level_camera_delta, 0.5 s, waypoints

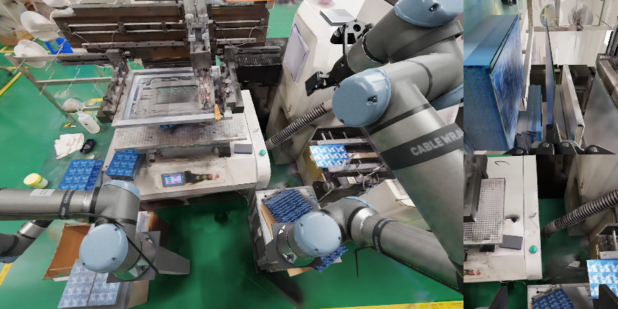R 291 369 486, -5 89 46, 100 0 10, 88. L -799 896 357, 39 0 92, 0 -100 0, 2. Camera 998, 2 83 56, 100 -2 0

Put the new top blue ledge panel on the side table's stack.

L500530500500500500499
